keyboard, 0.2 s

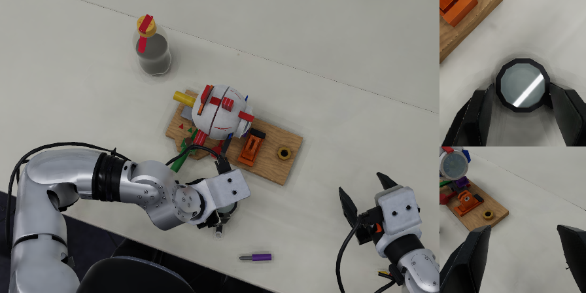R 212 800 151, -33 43 84, 93 1 37, 57. L 1 928 148, 44 88 17, 36 0 -93, 47. Camera 941, 0 97 26, 100 0 0

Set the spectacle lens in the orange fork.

R> a4 s3 k1 q1 l1 L> z13
